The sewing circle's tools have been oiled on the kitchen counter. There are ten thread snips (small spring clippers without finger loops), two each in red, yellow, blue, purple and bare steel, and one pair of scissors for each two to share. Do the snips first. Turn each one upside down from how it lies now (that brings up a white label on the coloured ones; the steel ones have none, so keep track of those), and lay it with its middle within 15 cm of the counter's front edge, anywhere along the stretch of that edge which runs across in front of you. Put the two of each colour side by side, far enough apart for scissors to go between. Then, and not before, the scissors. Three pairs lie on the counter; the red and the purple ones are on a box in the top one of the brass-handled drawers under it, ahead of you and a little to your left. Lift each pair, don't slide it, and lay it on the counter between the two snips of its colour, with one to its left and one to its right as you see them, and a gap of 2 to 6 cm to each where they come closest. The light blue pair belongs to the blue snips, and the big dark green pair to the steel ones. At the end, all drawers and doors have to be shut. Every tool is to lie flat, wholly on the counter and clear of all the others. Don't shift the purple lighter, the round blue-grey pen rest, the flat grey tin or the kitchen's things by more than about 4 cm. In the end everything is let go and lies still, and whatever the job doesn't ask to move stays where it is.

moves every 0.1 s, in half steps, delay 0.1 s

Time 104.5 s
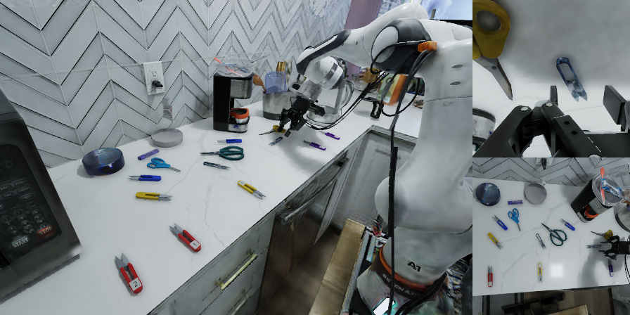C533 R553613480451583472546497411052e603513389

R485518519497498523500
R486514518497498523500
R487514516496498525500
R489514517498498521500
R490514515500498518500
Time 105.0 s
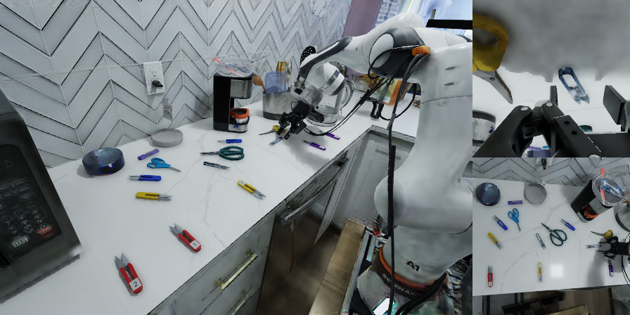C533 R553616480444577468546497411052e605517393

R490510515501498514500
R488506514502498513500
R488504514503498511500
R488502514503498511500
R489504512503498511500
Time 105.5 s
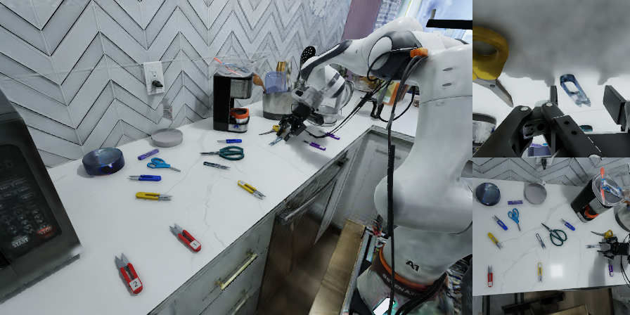C533 R553617480443576468546497411052e605519394

R491506513503498511500
R491506513503498511500
R493508512502498510460
R494506511501498507460
R494504508501498507460
R494502508502500505462
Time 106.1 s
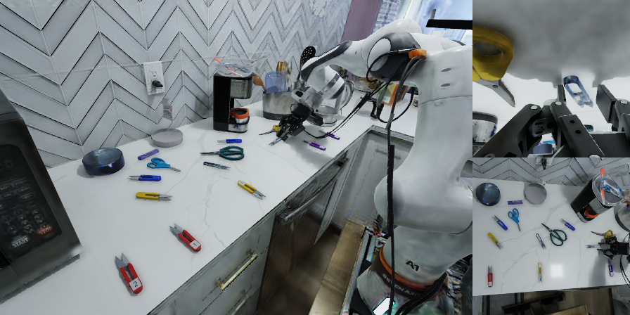C533 R552618481442575468547498412023e606519395

R494502508502500505472
R496502507502500505482
R497502505503500504486
R500502504501500503486
R501502503500500500486
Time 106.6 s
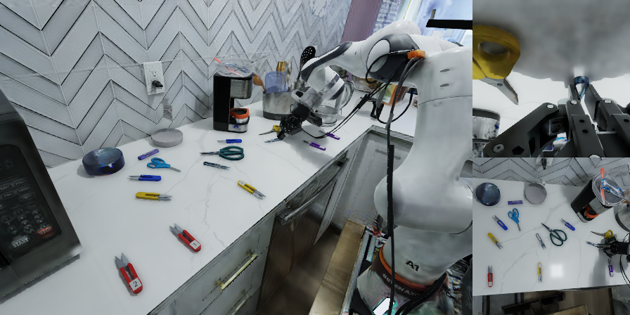C533 R552618482440573468547500412014e606520395

hold
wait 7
R501478498
R501454498
R506436494509502482490
R509426491517504468490
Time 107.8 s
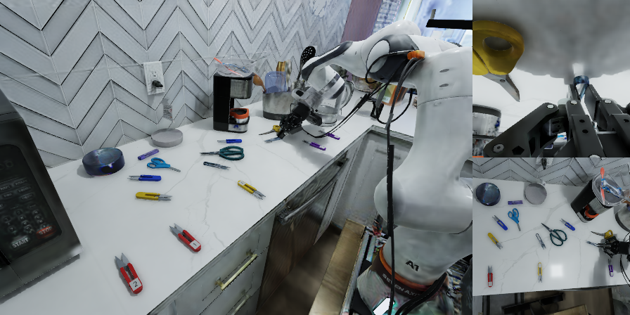C533 R552614483441574469548501412014e604517393

R518422480523506453490
R522424471527510444490
R535428460528510443490
R546430452531512442490
R559432450530512444490
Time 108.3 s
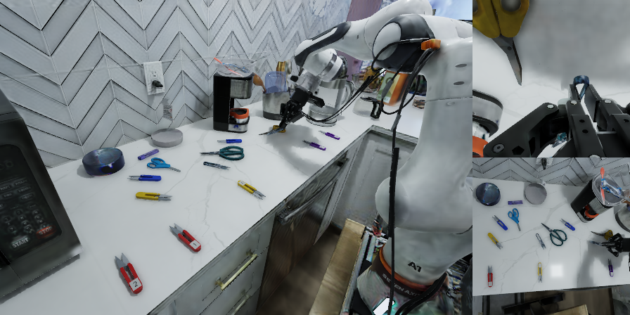C533 R554601480466592481547499412014e600508381

R563432450530514444490
R562436452531514446490
R561442453531512446490
R559454454531512446490
R558464456533512447490
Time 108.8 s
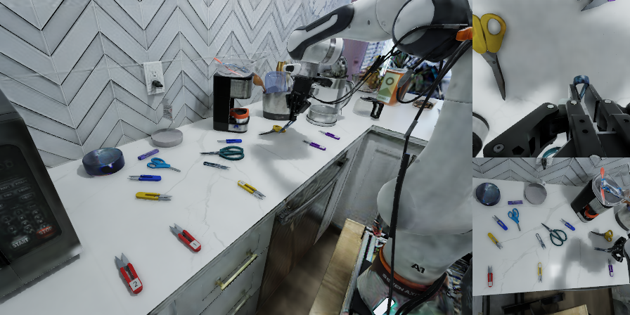C533 R562592474496600495543497410014e597499366

R556476459532510449490
R554484459532510449490
R553490460532508449490
R550492461532508449490
R548492462533506452490
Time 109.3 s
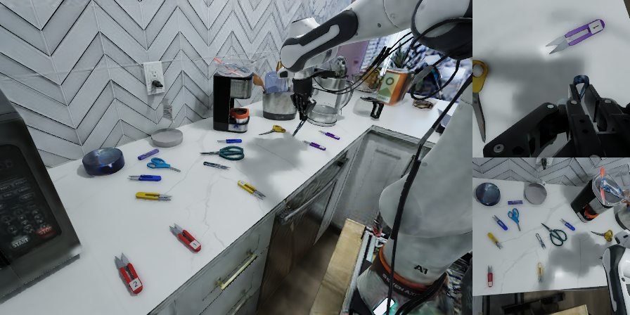C533 R572590469531595508539495408014e595496356

R548492462533506452490
R549492460531506451490
R550490457529506450490
R550490454527506449490
R550490454527506449490
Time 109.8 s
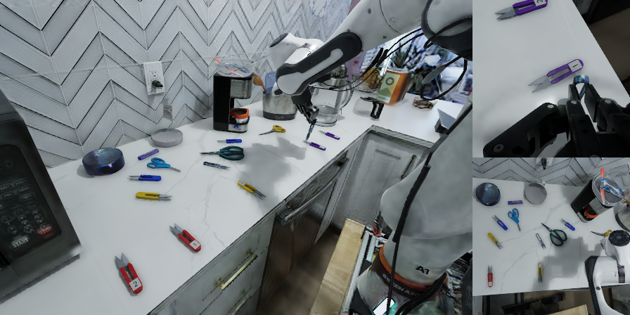C533 R581591464560577520535497406014e594495352

R548496453527506449490
R547504455527506449490
R536514458526504448490
R526524464526504448490
R508536477523502453490
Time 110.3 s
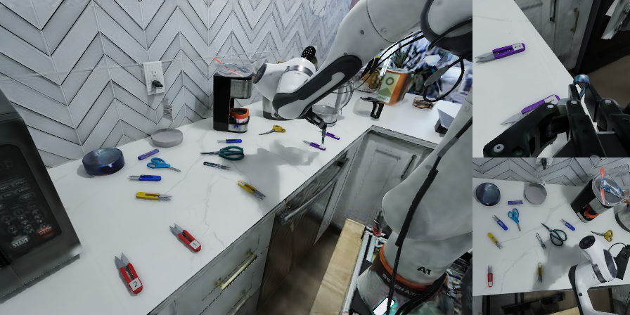C533 R589592456583550525531497405014e591496354

R494546486520502458490
R475552491517500473490
R461552493513500484490
R447540492509500496490
R441528491508500502490
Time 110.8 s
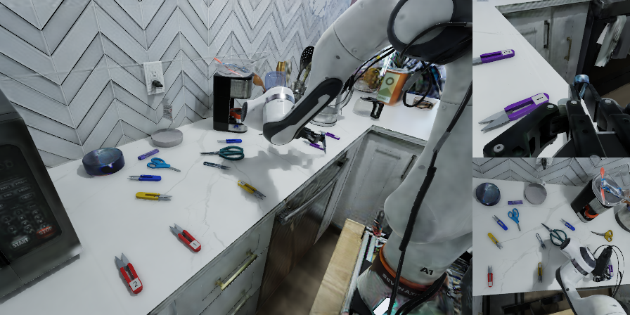C533 R586603452590533527530496405014e585501364

R435526490506500510490
R431532488503502515490
R440538497499512527490
R447540510496524537490
R459540521497534544490
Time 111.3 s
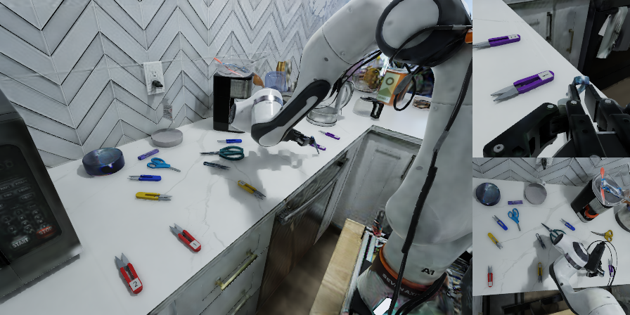C533 R576605451589539524527498404014e582503368

R466540529495538547490
R471538532497540548490
R473538533497540548490
R475538534499540549490
R476538532501540548490
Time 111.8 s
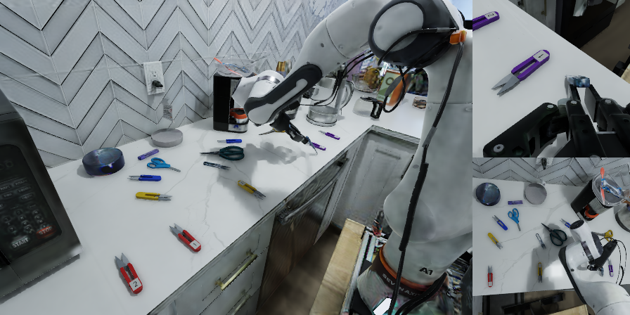C533 R573607455578563499499500400014e584505373

R478538533504540548490
R478538533507540547490
R482536534509540546490
R484534534512542545490
R487530534518542543490
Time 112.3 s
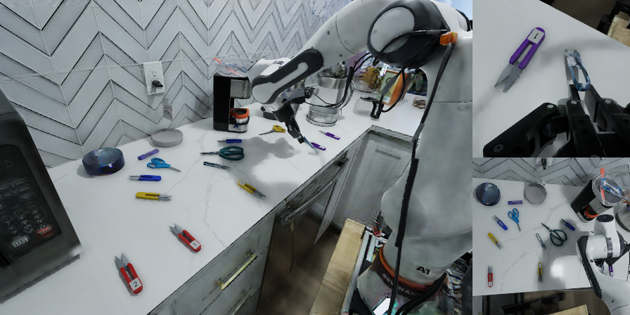C533 R571610459559580485477498403014e588506376

R490528536519544542490
R493524535521544541490
R497516535524544540490
R503512533528544537490
R506510526527540535490
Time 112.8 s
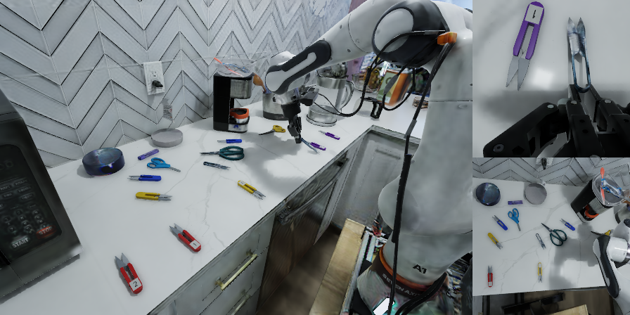C533 R570614467532593481453498412014e593505377

R507504513523532526490
R506502506521528520490
R505504503521526516490
R505506503519524515490
R504502497517518511490
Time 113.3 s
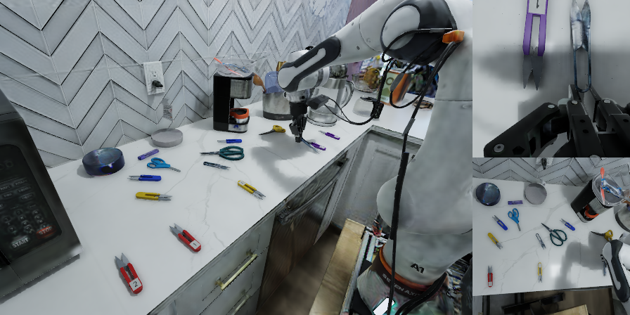C533 R571616472516598486440499420013e596504375

R506504497515518510490
R506506497515518510490
R506506497515518510490
R507502495512514507515
R506498492509510505516
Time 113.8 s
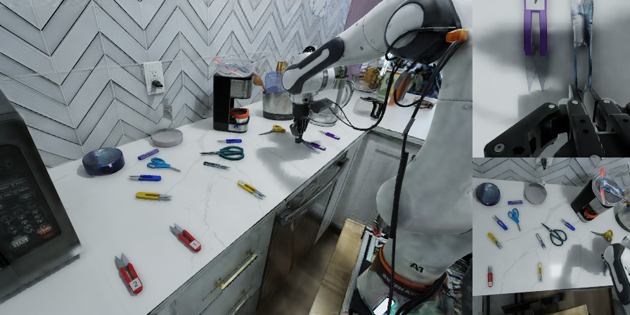C533 R572618473510599490434499425017e597503374

R505494491508508502515
R503492490508508502507
R502490492508506502500
R502490492508506502500
R505490491506504501500
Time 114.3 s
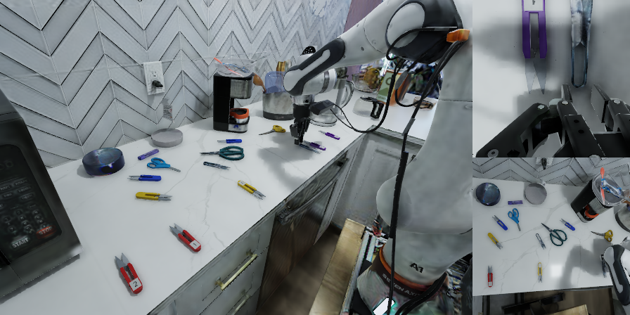C533 R572618473509599491433499426028e598502373

R505492491
R503494495
hold
hold
R498504504
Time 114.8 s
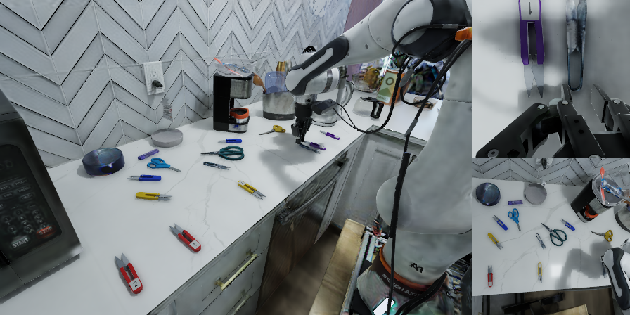C533 R573617471509599493432501427028e598501370

R498504504
R497504505
R497504505
R497504505
R497504505
R497504505
R497504505
R497502505
R497500505
R500498504
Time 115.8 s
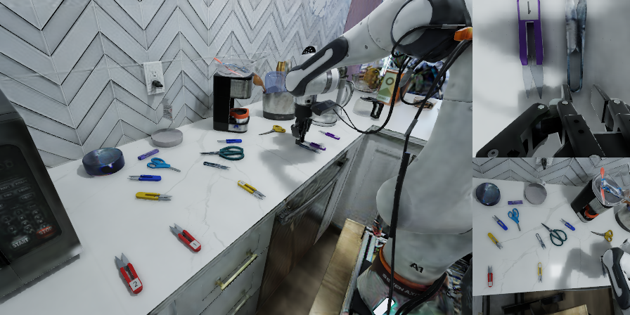C533 R572618472509599493432501427028e598501370

R500498504
hold
hold
hold
hold
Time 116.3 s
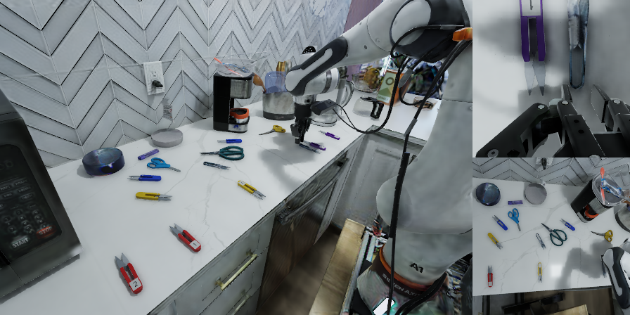C533 R572617473508599493432501427028e598501370

hold
R502482496
R502466496
R495450497503514504500
R489440492506528506500
R475440487507542508524
R464444483510548507524
R449454482511550508521
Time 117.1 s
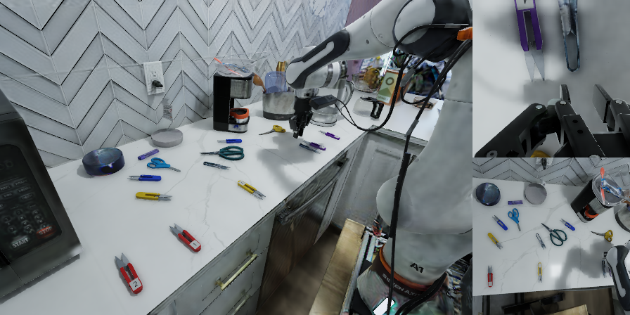C533 R568609475503600497419501442045e597500368

R437464482512552507511
R428474482514552508500
R424480485517552507500
R423484484518552505500
R424484482518554505500
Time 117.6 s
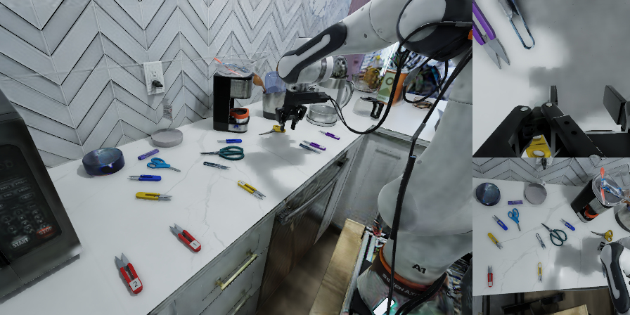C533 R554604475499600504405500468052e595499364

R427484484520552501500
R431486486521552500500
R431488486522552498500
R431490486522552498500
R430492487521552495500
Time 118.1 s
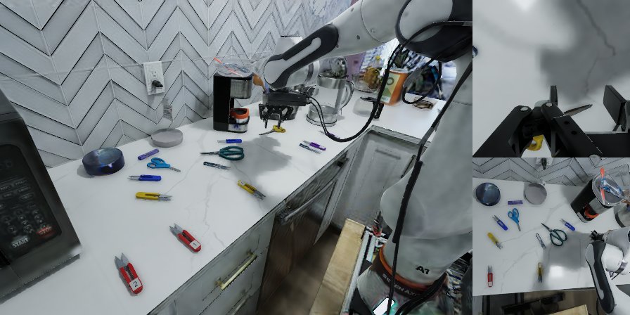C533 R538602474500599515400500501052e591498363

R428494491521550495500
R425496496521550495500
R420500501521550495500
R420504505517552493500
R422506506516552491500
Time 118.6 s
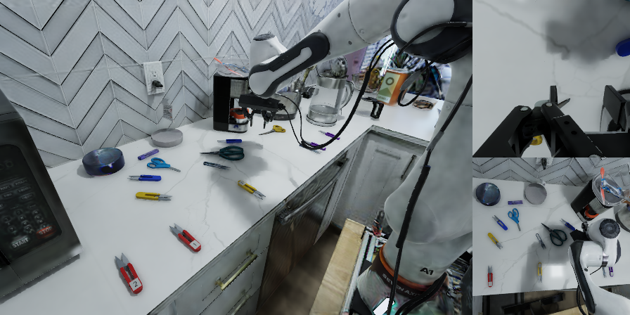C533 R523601472508596526406499533052e586500363

R421506508515554490500
R422504510516554488500
R424506511514552487500
R431506515514546487500
R445506518511538488500
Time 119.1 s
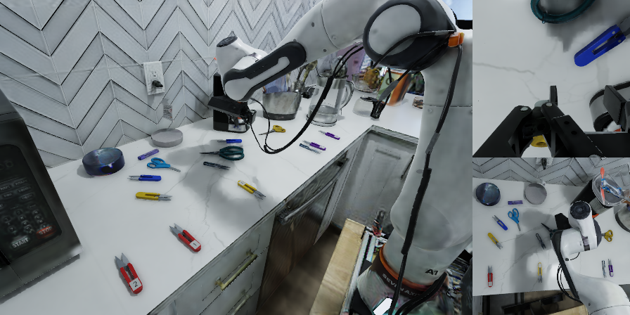C533 R507602470522593529421500561052e576506370

R457504520511534488500
R467502519508532489500
R473500517508528489500
R476500515507524490500
R482498513507520490500
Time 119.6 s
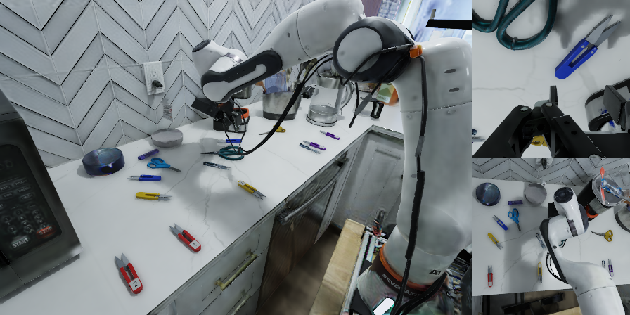C533 R499604470532591527434501575052e566515375

R487500511507522490500
R490500510508524489500
R491502509508528489500
R491502509507526488500
R493500510505518491500
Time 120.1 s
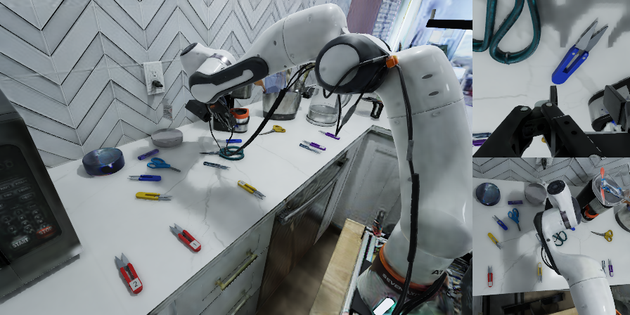C533 R496605470540588525445501584052e560521377

R496498512504512493500
R503494511505506496500
R507492508503504495500
R510490507
R509490505
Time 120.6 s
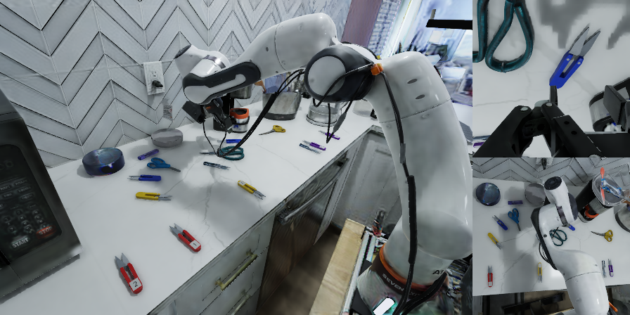C533 R495605471541588524448501585052e558525379

R507494504
R504498502
hold
hold
hold
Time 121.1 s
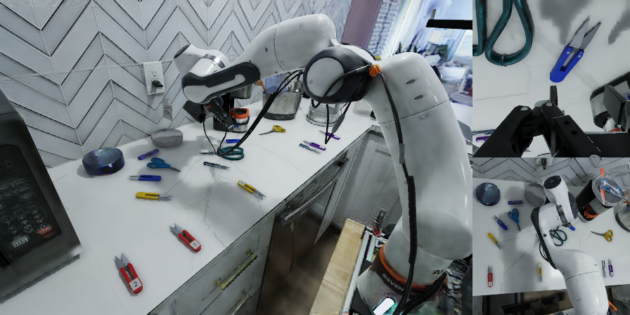C533 R496605472543587525448501586052e556526379

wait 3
R501520498508500489500
R498538499515500476500
R496542498515500476500
R492548498516500474500
R494542503515500476500
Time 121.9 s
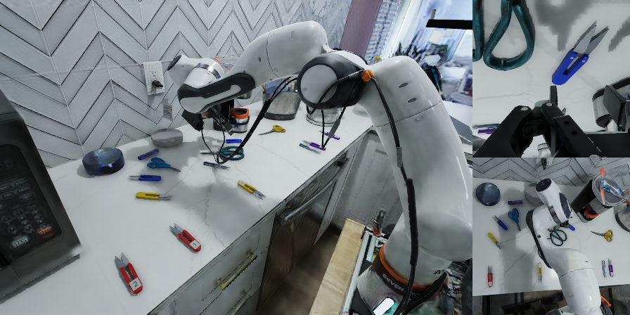C533 R496610471553579531448501586052e553530378

R498534508514500478500
R500528509512500482500
R500518509508500489500
R500512509508500489500
R501510507508500489500
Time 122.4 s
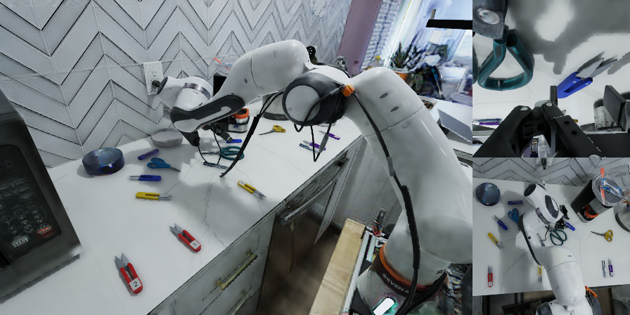C533 R496615471562569537448501586052e546538377

R499512506509500487500
R498512504506500489500
R498512504504500493500
R499510506
R501504507
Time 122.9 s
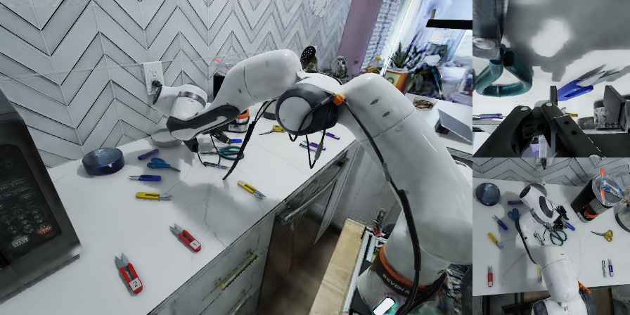C533 R496617471565565539449501586052e544541377

R501502507
R502500505
R501502503
R501504503
R501504503
R501504503500500500460
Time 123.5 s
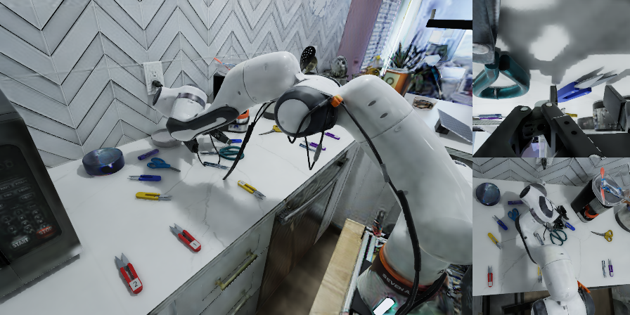C533 R496618471566565539449501586052e544542377

R501502503500500500460
R501502503500500500460
R499502502500498500461
R500502500500498500472
R498502499498498499480
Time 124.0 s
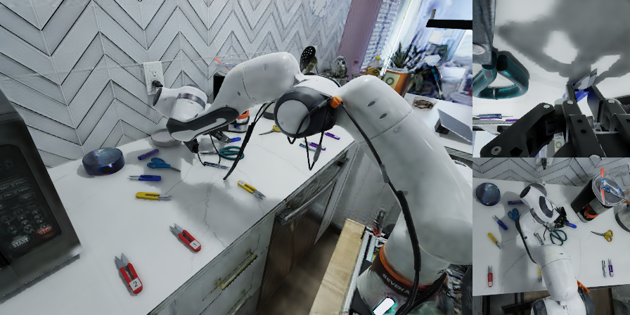C533 R496618471566564539449500586019e544543377

R500502500498500499481
R500502500497500501481
hold
hold
hold
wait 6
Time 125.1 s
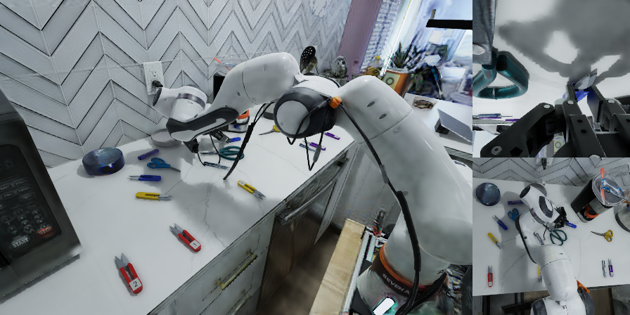C533 R496618472566565539449501586019e544543377

hold
R501478498
R501454498499498502490
R503438490492490514490
R509428480485482524490
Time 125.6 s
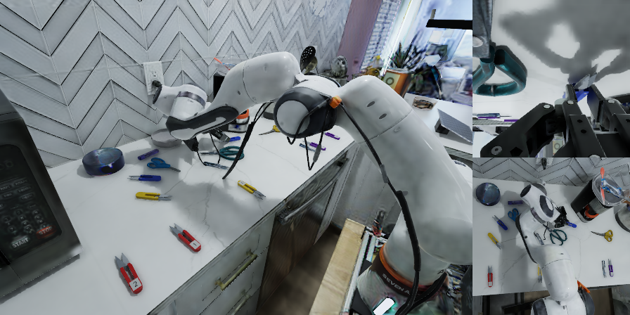C533 R495614472563567538447501585019e547537376

R515428463478474533490
R525432445473468538490
R536440420470466539490
R542448400469466538490
R546454384468466535490
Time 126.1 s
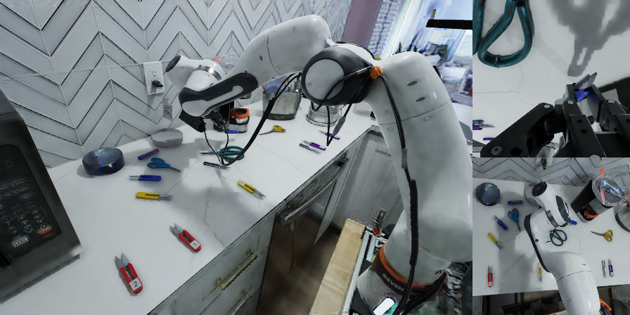C533 R494605469541585534434501576019e559521373

R548458376469466533490
R550462373468466530490
R551464375468466530490
R550468377467466528490
R550472381467468528490
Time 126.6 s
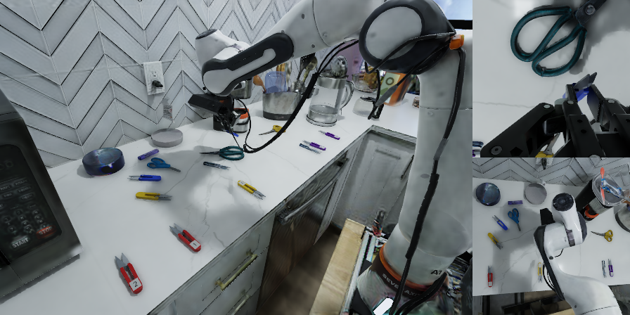C533 R498597451516597516420503560019e575504363

R548480385466468525490
R545488386466468525490
R543496389465468522490
R542502388464470521490
R544506388462470516490
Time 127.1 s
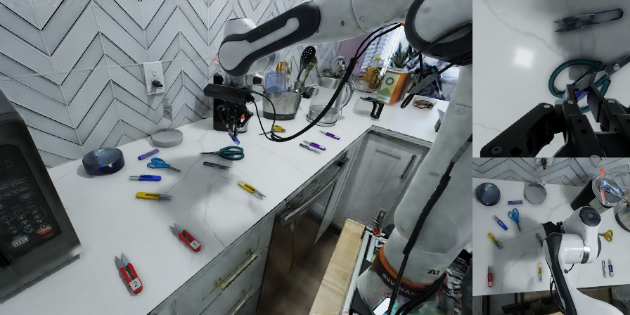C533 R501594433497600492409500542019e585497354

R545506386460470515490
R546506389458470511490
R546504389459470510490
R547504391457472509490
R545506390456472506490
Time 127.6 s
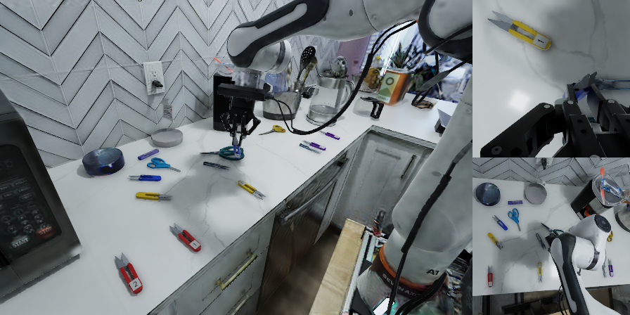C533 R505595415491593464403499523019e587496352

R545506390454472505490
R542508391453472502490
R540510395453472500490
R540512396452470497490
R536516399451470494490
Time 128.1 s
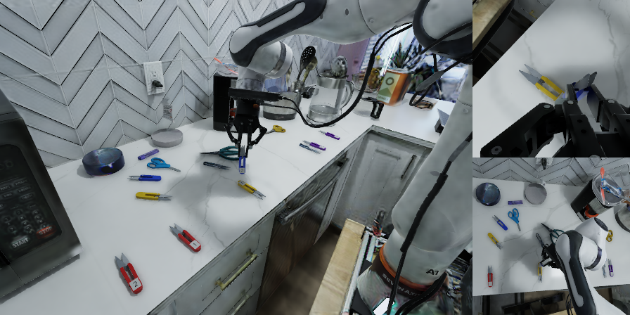C533 R510594395497578437400498503019e586497355

R533518400451470494490
R527522403450470491490
R526524405452470488490
R521528418451470485490
R519530431452468483490
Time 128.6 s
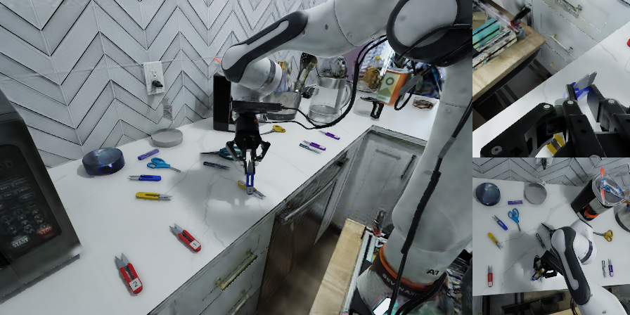C533 R514598377514552416402497482019e579503364

R512540461458472485490
R506550485466476484490
R503554515478484486490
R503556536489488487490
R504548552501490489490
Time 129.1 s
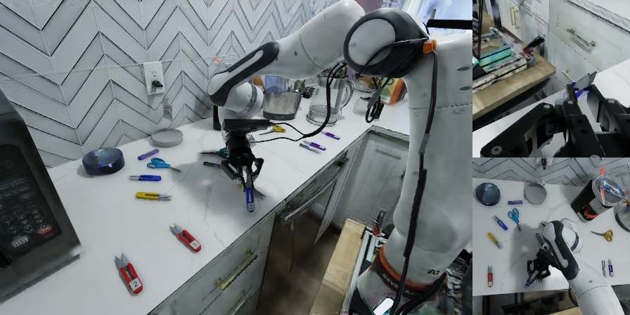C533 R512607375523535409404496474019e571512375

R505540559507492490490
R501542562523492494490
R497546560533490497490
R497542544544484503490
R497538530554478506490
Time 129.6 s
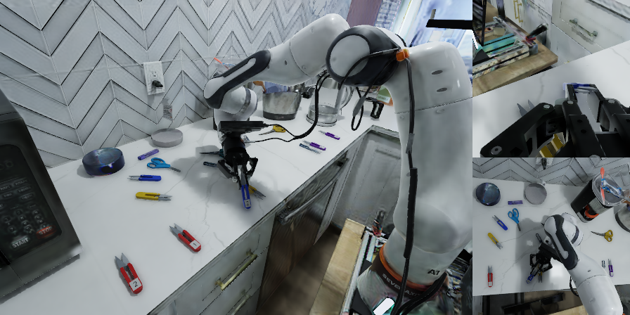C533 R510611383525542413405495471020e568516378

R499530515559472509490
R501522507561470512490
R506518501562470515490
R513516498559470518490
R518516496558472519490
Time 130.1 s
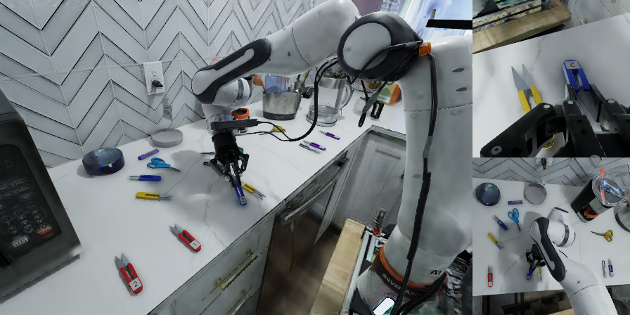C533 R504613386531569434411496454019e570510369

R521518495557474521490
R523518494556474523490
R523518494555474525490
R524518493556474527490
R524518493555474529490
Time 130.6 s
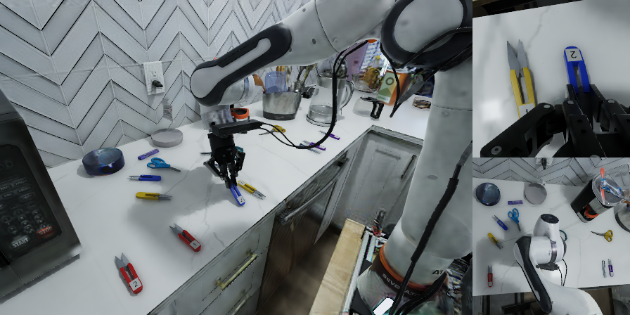C533 R500613386524590464421496439019e578500353

R524520493552474530490
R525522491549474531490
R529526493540480523490
R531528494532484517490
R533530493524490510490
